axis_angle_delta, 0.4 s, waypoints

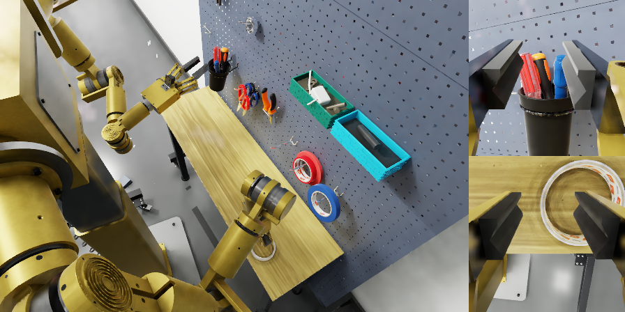R 402 -268 48, 12 2 -99, 14 -99 0, 43. L 411 272 332, 92 37 16, 39 -90 -17, 32. Camera 198 -560 984, 22 54 -82, 93 -38 0

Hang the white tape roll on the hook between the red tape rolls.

right position: -0.4 0.5 -2.3; rotation: -0.90 0.40 0.14 0.4; gripper: 4.2
left position: 0.0 0.0 -0.1; rotation: -0.59 0.71 -0.39 0.6; gripper: 3.4
